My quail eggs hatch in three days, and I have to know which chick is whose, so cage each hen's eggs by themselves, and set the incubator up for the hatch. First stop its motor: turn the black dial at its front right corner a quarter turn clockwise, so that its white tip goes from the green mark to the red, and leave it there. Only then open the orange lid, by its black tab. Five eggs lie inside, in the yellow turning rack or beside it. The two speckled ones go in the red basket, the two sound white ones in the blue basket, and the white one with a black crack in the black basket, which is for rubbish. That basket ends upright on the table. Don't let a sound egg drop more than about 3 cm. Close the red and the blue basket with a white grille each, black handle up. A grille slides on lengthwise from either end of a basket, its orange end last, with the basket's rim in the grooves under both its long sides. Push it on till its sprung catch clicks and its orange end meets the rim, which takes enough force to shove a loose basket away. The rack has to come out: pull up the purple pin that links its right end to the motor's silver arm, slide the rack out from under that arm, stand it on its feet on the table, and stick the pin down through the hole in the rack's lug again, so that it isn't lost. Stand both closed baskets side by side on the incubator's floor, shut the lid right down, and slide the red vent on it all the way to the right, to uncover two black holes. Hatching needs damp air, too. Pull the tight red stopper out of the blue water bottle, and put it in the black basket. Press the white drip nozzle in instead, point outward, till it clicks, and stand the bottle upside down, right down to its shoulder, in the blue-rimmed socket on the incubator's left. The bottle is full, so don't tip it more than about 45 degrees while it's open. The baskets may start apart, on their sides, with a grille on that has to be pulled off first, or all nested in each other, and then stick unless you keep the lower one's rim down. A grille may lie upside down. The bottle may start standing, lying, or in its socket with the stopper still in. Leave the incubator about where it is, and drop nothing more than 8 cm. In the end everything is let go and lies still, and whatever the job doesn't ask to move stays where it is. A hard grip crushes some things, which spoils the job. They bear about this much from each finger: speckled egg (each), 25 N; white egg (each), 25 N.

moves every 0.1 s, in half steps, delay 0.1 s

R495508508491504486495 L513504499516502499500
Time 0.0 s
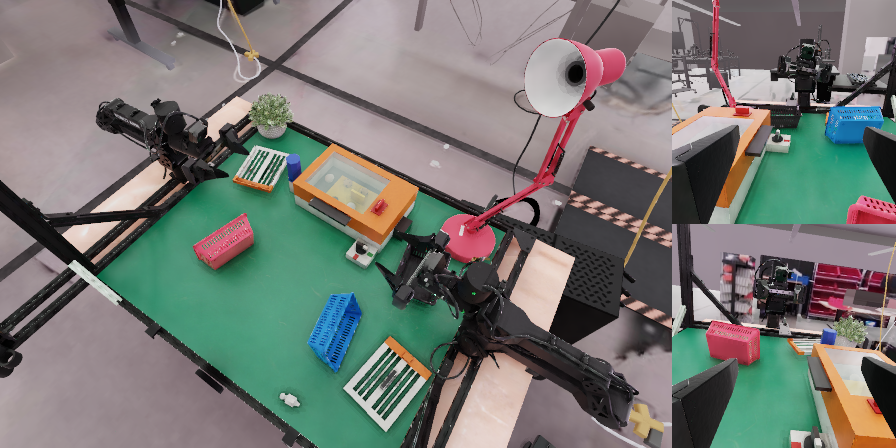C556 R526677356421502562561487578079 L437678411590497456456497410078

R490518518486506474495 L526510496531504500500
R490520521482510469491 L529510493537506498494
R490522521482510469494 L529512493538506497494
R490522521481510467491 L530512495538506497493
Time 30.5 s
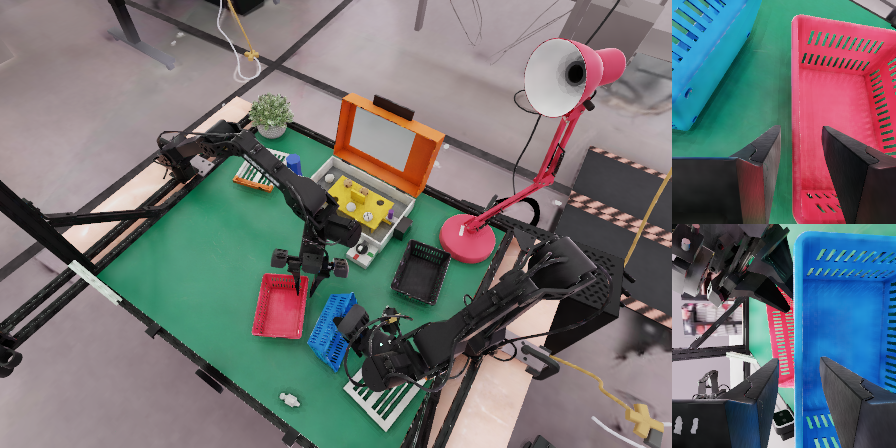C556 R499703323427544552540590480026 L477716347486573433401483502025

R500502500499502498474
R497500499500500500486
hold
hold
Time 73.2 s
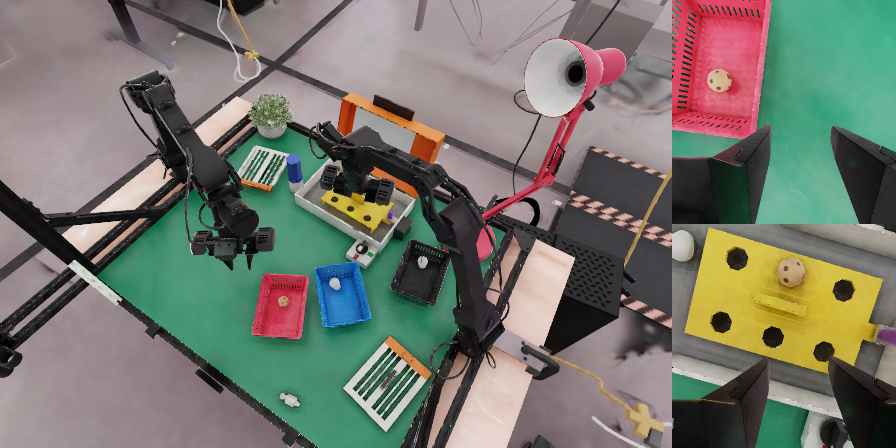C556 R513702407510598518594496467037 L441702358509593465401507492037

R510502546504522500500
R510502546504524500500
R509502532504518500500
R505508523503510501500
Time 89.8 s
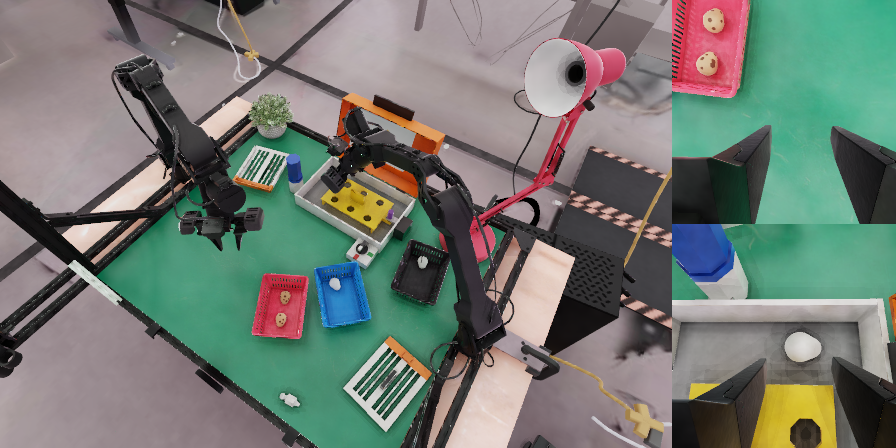C556 R497714440457585531558500581041 L434698368510593464401507492037

R500508504497500495500
R499506503
hold
hold
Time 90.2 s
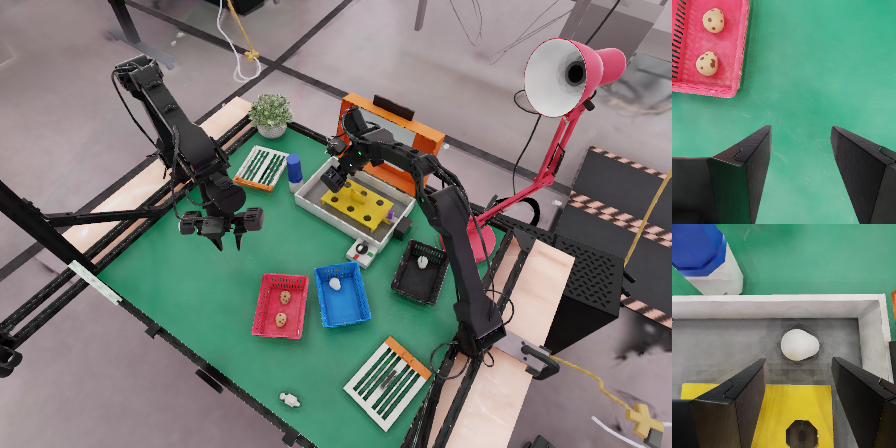C556 R497715441459586530558500581041 L434698368510593464401507492037

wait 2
R494512506
R485520510
R486526511
R489520509
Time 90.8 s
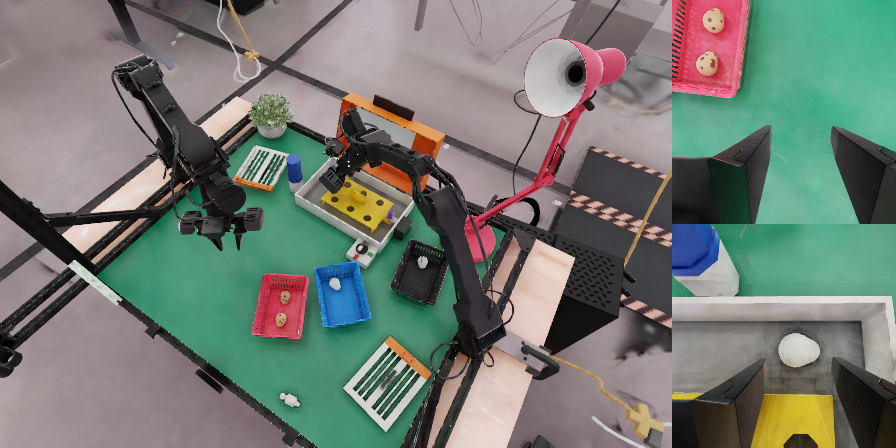C556 R495718442460587530558499581041 L434698368510593464401507492037

R493514507
R493512504
R492512503
R492508503
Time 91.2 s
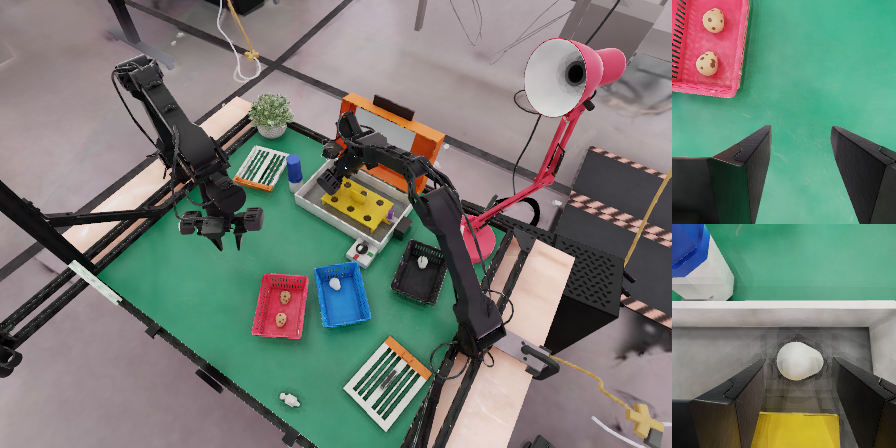C556 R494721443460587530558499581041 L434698368510593464401507492037

R495508503
R495510503
R495510503
R497506502
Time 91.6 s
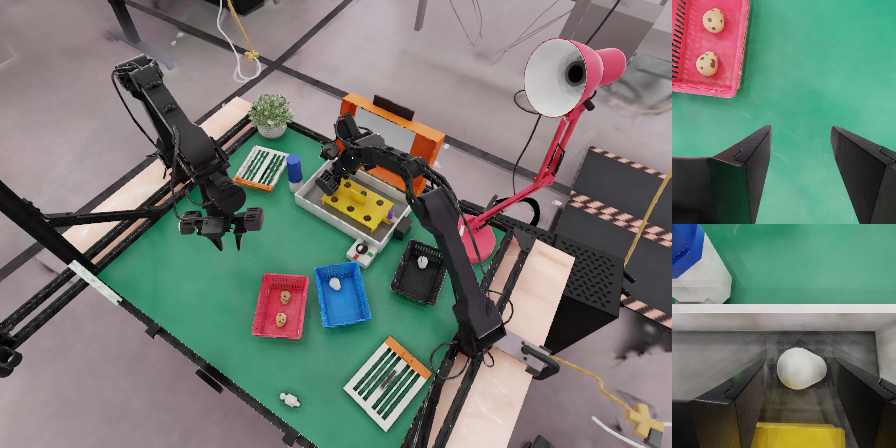C556 R493723444460587530558499581041 L434698368510593464401507492037

R499502503501500502495
R500500500501500502495
R499502498498500501492
R500500500500500500492
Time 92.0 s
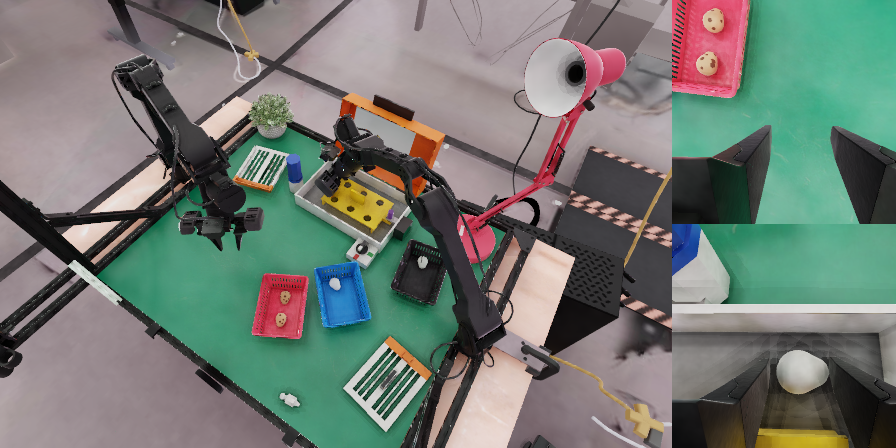C556 R492724444459586530558499582037 L434698368510593464401507492037

R500498500500500500492
R500502500500500500492
R500500500500500500495
R500500500500500500495
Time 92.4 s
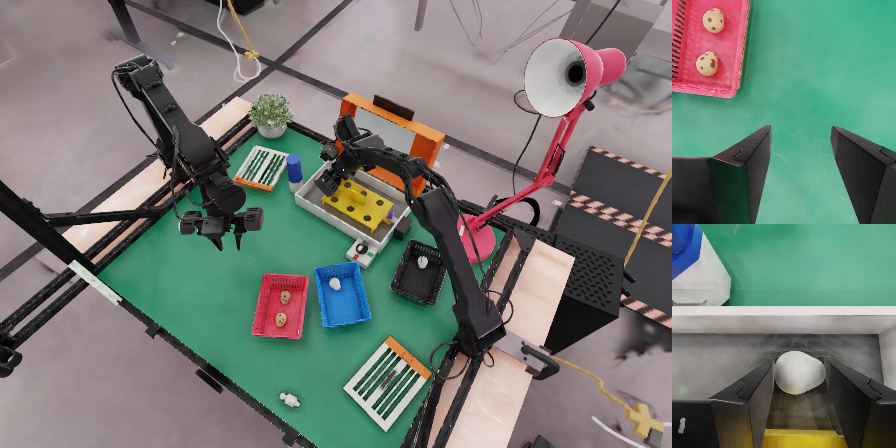C556 R492724444459586530558499582032 L434698368510593464401507492037

R500500500500500500506
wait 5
R506464491
R514428484
R514422451497500495500
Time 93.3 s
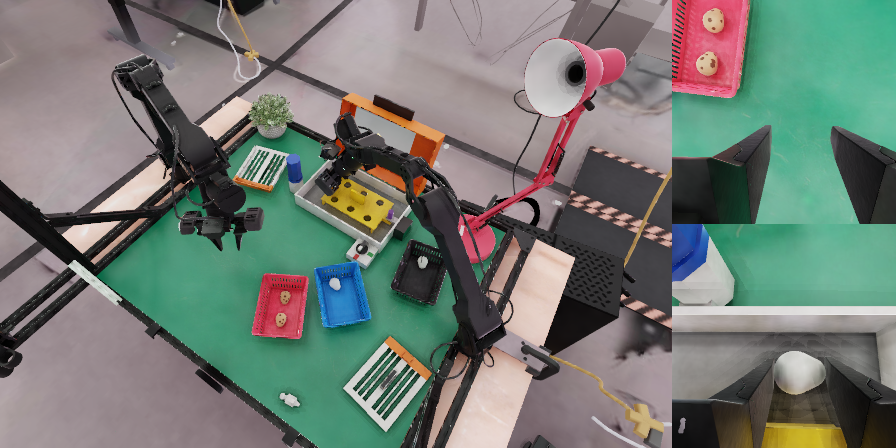C556 R493722444459586530558500582032 L434698368510593464401507492037

R512436421494500490500
R508468412491500489500
R509486421491502489500
R507494425494502490500
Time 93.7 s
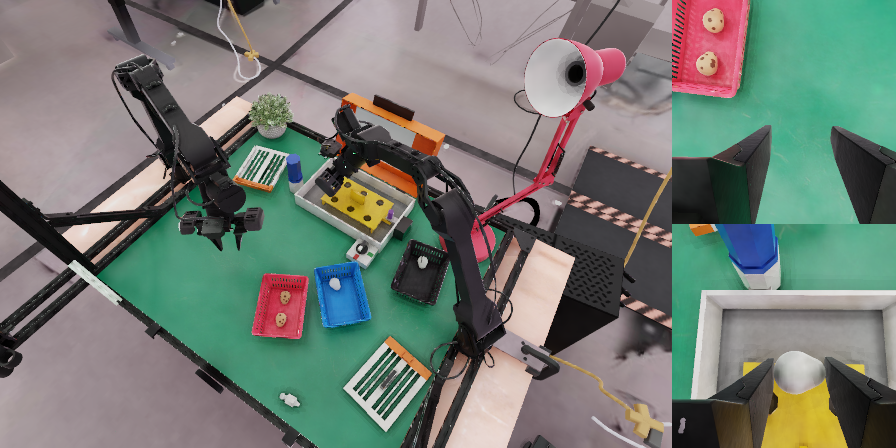C556 R495708429464590526558499582032 L434698368510593464401507492037

R504496455497500495500
R503498453495500496500
R505496440493500493500
R504498424494500490500
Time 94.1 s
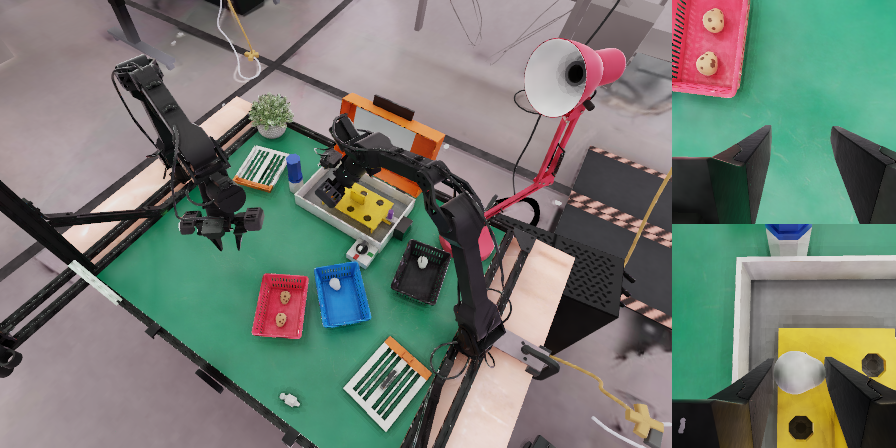C556 R496707418469592523558499581032 L434698368510593464401507492037

R503498453496500493500
R506500454497502495500
R505500440496502493500
R504500424494500490500
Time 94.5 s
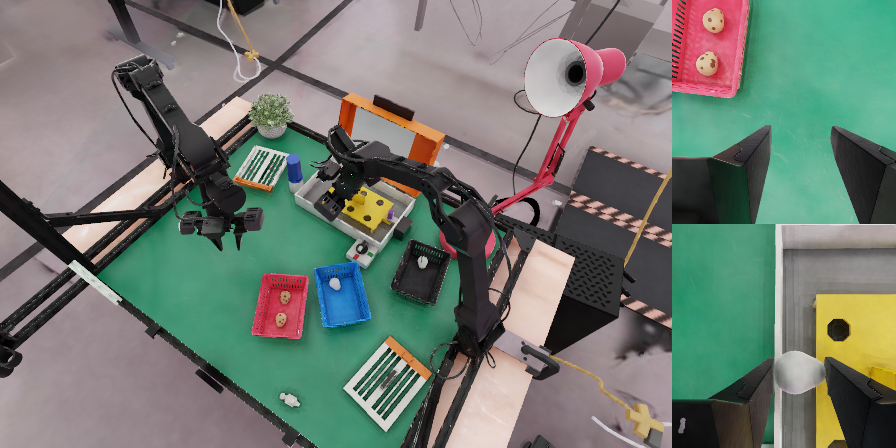C556 R497706407474594520558498581032 L434698368510593464401507492037

R503500453496500493500
R504500455497502495500
R506502439496502493500
R504500424494500490500
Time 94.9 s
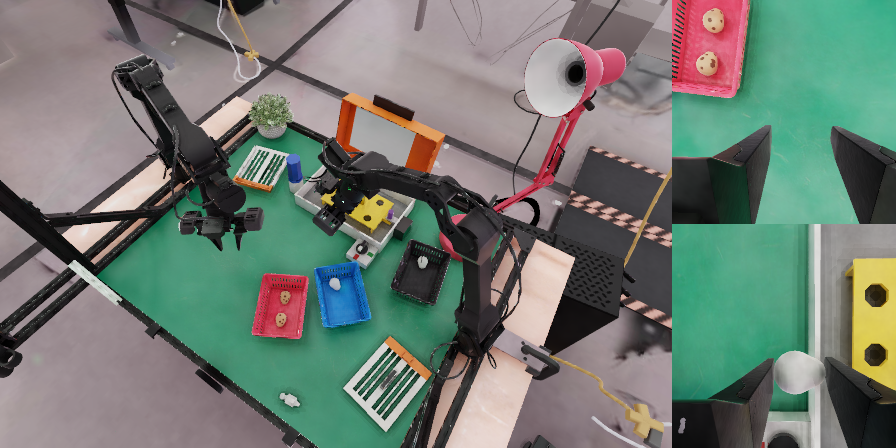C556 R498706397478596518558498581032 L434698368510593464401507492037

R503500453494500494500
R504500455496500493500
R506500439496502493500
R506500423495500492500
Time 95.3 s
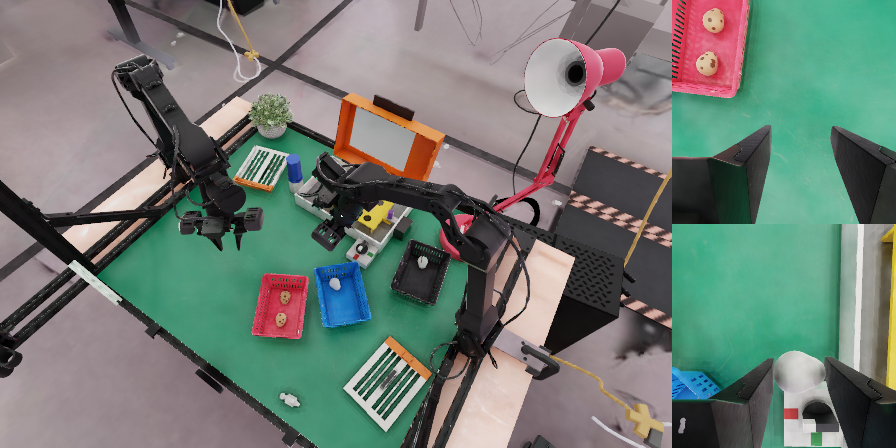C556 R499706384484598515558497581032 L434698368510593464401507492037

R503500453496502493500
R504502455496502493500
R505502440494502494500
R504504424493500493500
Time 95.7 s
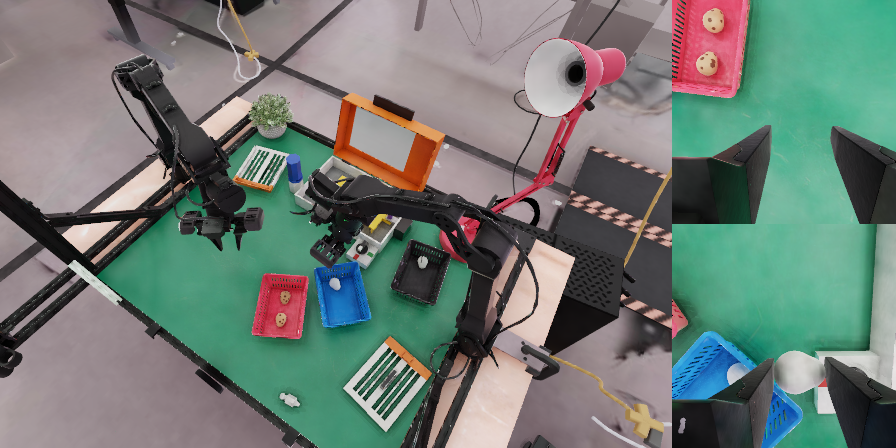C556 R500706373490599512559496581032 L434698368510593464401507492037

R505502452496500493500
R504504455496500493500
R505510440496500493500
R504514424495500492500
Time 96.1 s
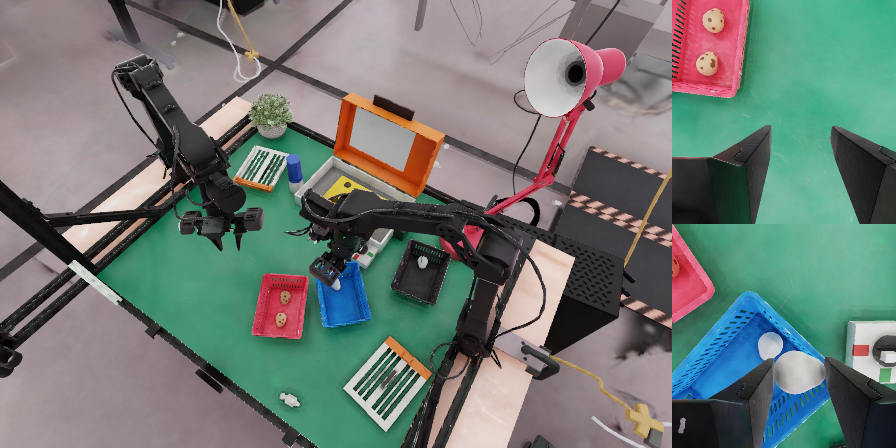C556 R501707361495599509558496581032 L434698368510593464401507492037

R503508453497502495500
R504524465497502495500
R505542463497500495500
R503544460497500495500
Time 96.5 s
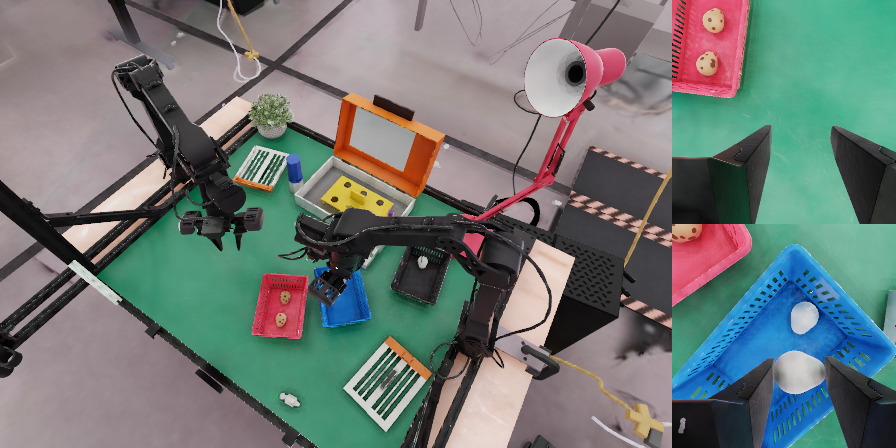C556 R501710351499600506558495581032 L434698368510593464401507492037

R500540478
R500536493
R502534499
R499526498
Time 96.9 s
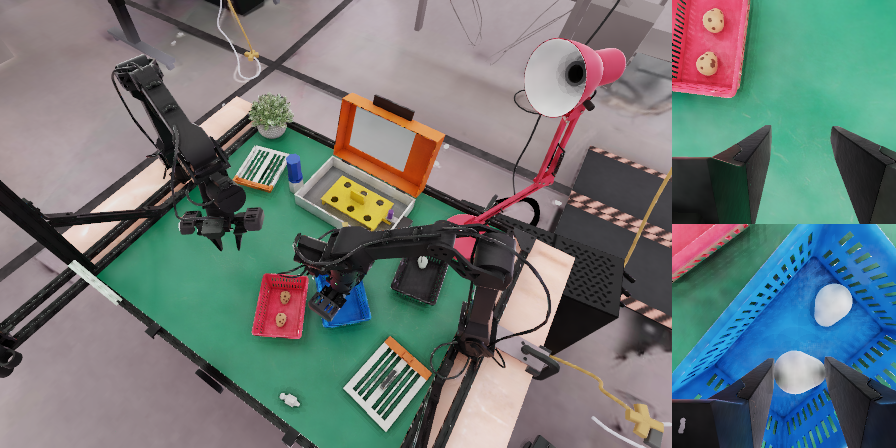C556 R502718347501600505559495581032 L434698368510593464401507492037

R499520498
R500516500
R503514501
R500512500
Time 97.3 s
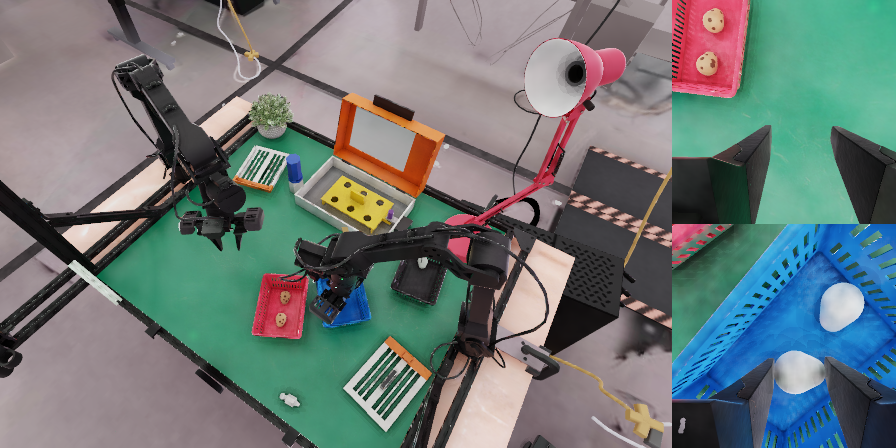C556 R502722347501600505558495581032 L434698368510593464401507492037

R500512500
R500510500
R502510499
R500508500
